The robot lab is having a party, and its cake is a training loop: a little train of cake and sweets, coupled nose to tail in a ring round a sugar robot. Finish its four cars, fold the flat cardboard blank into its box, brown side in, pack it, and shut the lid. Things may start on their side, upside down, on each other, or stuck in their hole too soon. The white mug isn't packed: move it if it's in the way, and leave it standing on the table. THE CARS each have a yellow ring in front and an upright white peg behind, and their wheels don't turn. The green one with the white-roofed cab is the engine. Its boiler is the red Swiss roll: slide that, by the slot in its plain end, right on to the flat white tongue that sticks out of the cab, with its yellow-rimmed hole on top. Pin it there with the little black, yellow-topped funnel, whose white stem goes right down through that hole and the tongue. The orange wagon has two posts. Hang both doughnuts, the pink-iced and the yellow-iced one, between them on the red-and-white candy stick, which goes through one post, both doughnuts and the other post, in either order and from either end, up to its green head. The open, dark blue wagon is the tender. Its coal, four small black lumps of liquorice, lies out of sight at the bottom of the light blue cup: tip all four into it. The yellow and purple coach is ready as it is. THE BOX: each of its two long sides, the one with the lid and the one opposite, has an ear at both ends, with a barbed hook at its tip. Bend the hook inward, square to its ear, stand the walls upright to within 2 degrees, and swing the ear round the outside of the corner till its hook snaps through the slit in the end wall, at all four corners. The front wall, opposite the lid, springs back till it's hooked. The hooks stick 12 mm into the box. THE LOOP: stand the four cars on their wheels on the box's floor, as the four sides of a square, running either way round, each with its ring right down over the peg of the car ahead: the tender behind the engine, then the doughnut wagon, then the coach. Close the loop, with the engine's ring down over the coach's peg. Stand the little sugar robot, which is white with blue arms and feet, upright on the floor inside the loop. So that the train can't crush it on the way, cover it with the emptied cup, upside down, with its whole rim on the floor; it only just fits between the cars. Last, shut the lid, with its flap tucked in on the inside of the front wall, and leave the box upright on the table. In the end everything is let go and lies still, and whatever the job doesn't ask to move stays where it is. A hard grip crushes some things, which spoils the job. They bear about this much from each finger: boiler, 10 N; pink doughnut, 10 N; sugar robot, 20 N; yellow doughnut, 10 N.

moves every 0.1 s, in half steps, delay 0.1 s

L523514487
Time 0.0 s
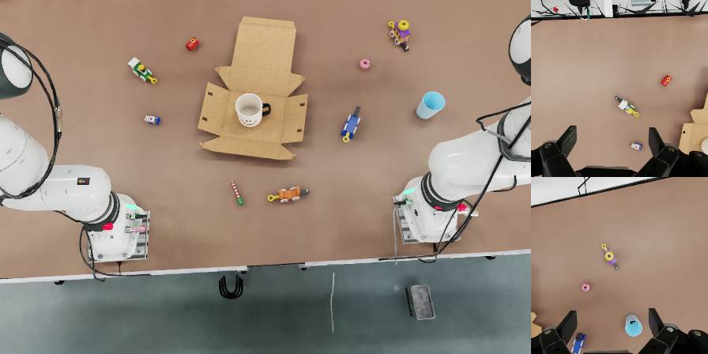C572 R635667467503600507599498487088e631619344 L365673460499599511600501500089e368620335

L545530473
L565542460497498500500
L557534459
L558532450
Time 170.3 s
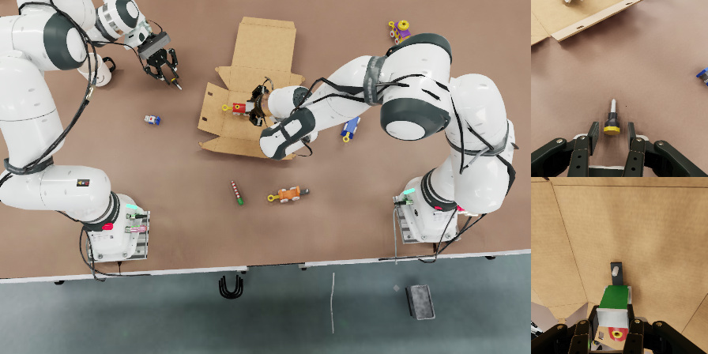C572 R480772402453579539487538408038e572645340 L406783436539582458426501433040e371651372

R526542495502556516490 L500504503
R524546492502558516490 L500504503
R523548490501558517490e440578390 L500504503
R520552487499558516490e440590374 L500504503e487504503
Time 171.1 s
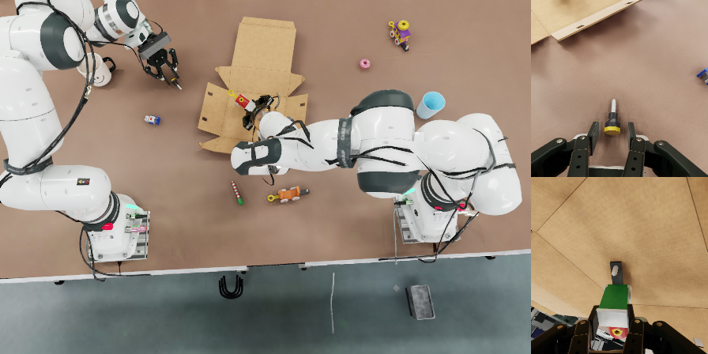C572 R482770402467565568432534435038e558661316 L406783436538582458426500433040e370651372

R511566489495552516490
R507568487496552518490 L502500503
R504570482498550520490e470668419 L502500503
R503572478498542527490e479664418
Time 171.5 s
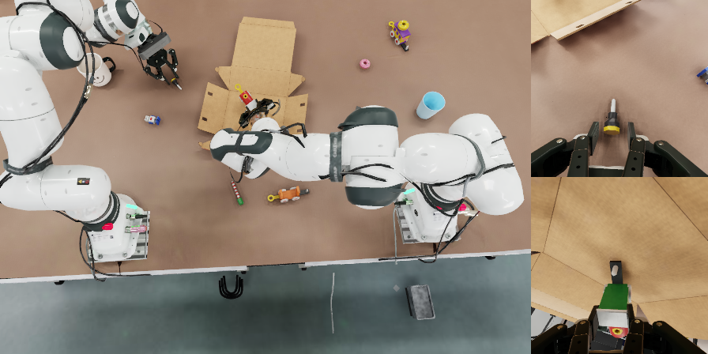C572 R484770404480562576415528455038e554672312 L406784436538582458426500433040e370651372

R498572474500530523490e486640433
R492574473501518517490e489614450
R488574471499508511490
R494574472495502506490
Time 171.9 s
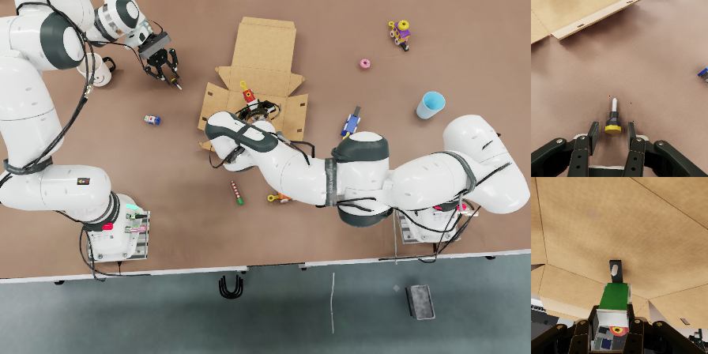C572 R485770404486559580408521468038e552684304 L406784437538582459426501433040e370651372

R501574472489504506490
R503572468486506505490
R503570465485506507490
R505570464486504505490
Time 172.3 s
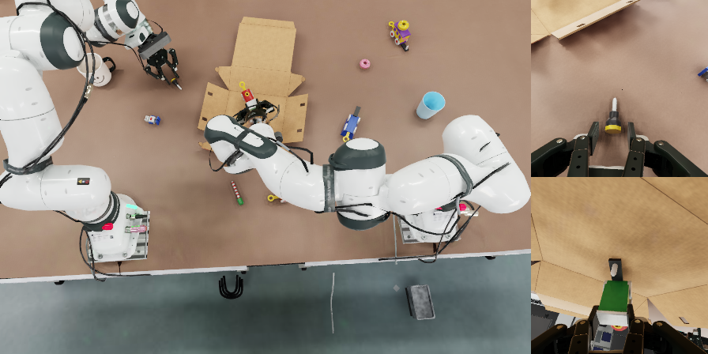C572 R484770405486556581408522469038e552688303 L406784437538582459426500433040e370651372

R505570464485504504490
R505570464485504504490
R505570464485504504490
R505570464485504504490
R505570464485504504490
R505570464485504504490
R500500500500500500490
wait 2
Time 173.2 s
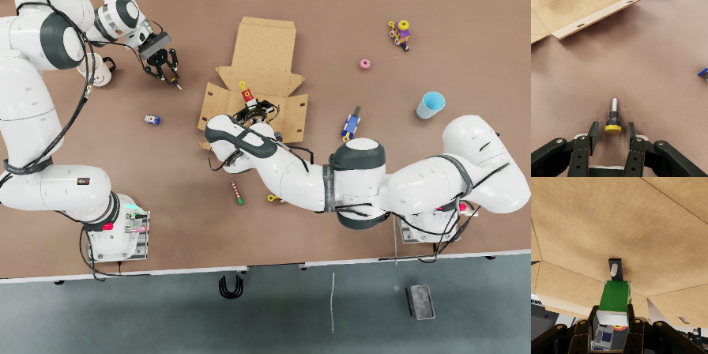C572 R484770405485556581408522468038e552688303 L406784437538582459426500433040e370651372

R504500499
R506500501
R508500501e500496500
R508500501e501496502
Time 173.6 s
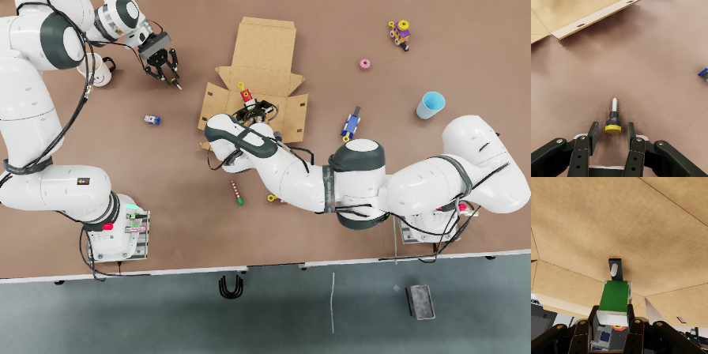C572 R483770405485556581408522467038e552688303 L406784437538582459426500433040e370651372

R510500500
R510500500
R508482501496496501490 L500500500500500500460
R507464499493486498490 L500500500500500500460
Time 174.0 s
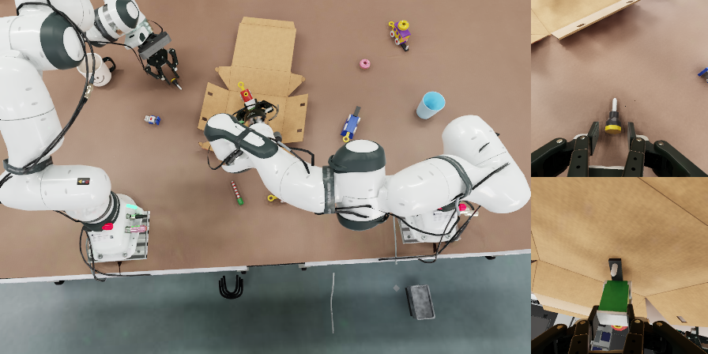C572 R483770405484556581408521468038e552688302 L406784437538582458426500433039e370651372

R509460498485472497490 L500500500500500500462
R515456493479464496490 L500500500500500500480
R521456488474458495490 L500500500500500500482
R526458485471454495490e553318520 L500500500500500500482
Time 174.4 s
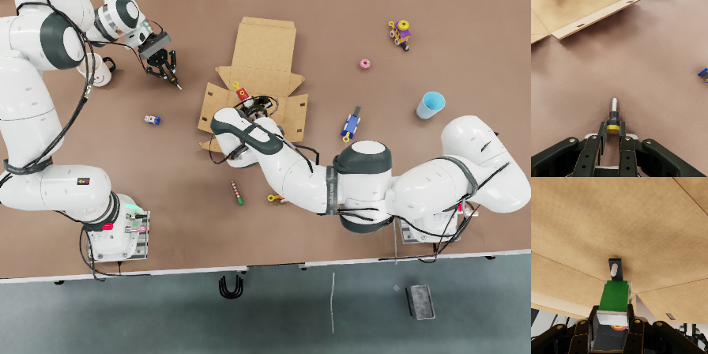C572 R480769407473559576413520454038e554682300 L406784437538582458426500433019e370651372

R527464479471450492490 L500500500500500500482
R525476470470446490490
R521482466471444489490
R514480469475444491490e565362571
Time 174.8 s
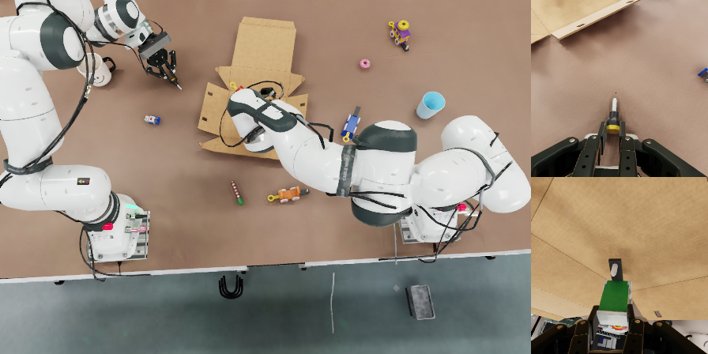C572 R482766408459567562427518433038e559664303 L406784437538582458426500433019e370651372

R508474471479442493490e565378571
R504470472482442493490
R503472468487440493490
R501470469488440491490 Le487500500
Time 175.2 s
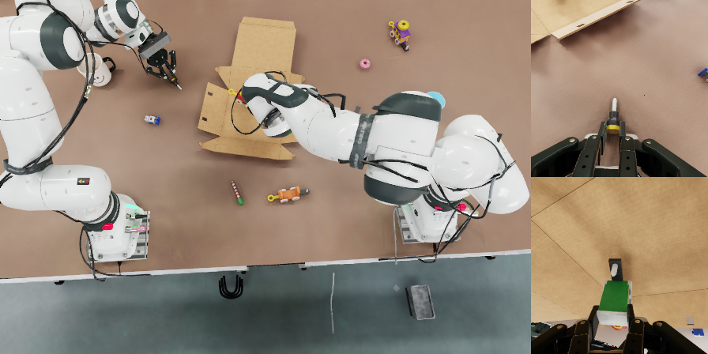C572 R483767408448574544449514415038e564652311 L406784437538582458426500433019e369651372

R498466471491438495490 Le487500500
R498464474494438495490
R496462475495438496490
R496462475498440497490
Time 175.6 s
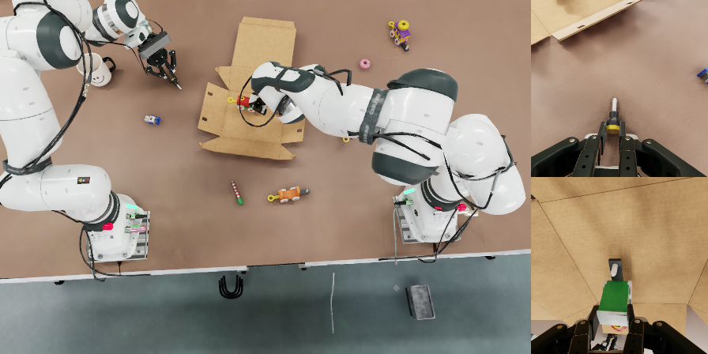C572 R484768407443578527472513405038e568646318 L406783437538582458426500433019e368651372

R494462476499440498490
R494462479499440498490
R494462482500438500490
R495460486500438500490
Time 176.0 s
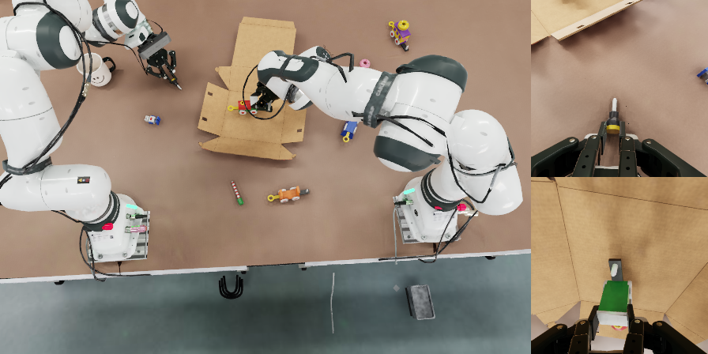C572 R485769405441581506504511401038e570643324 L406784437539582458426500433019e368652372

R493460491501438502490
R488458494502440503490
R484460499504440502490
R484466502504440502490
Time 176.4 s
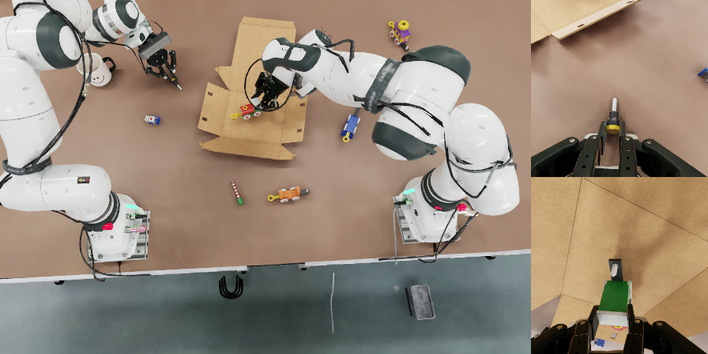C572 R486768403443581488533509406038e571643329 L406784437538582458426500433019e368652372

R484472505506440501490e506508554
R485482509506440501490e500518556
R485490509506440501490
R483494511506438501490
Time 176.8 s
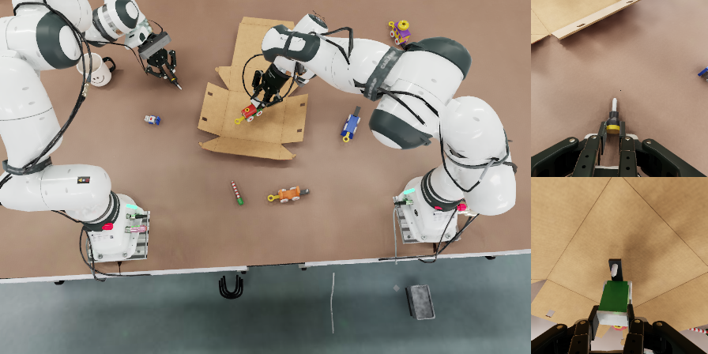C572 R487766401448581472557509419038e571644335 L406784437539582459426500433019e368652372

R484498512507438502490
R483498513507438502490
R483502513507438502490
R484502515506438501490
